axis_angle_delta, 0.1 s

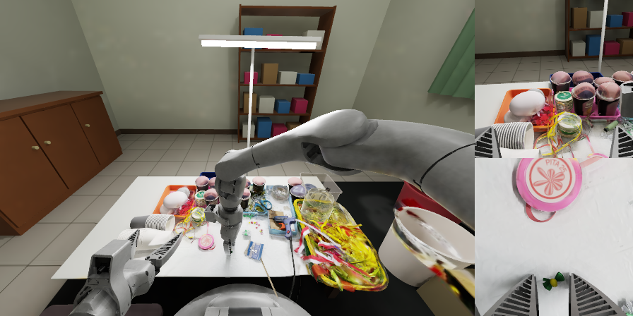R 424 49 18, -1 0 -100, 94 -33 -1, 34. L 339 257 225, 93 -2 -36, -3 -100 -3, 119. Base. Camera 35 25 673, 86 0 -50, 0 -100 1

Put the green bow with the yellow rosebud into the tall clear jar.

right position: -0.1 -0.1 -0.3; rotation: -0.87 -0.12 0.47 0.1; gripper: 3.4
left position: 0.0 0.0 0.0
base: 0.0 0.0 0.0
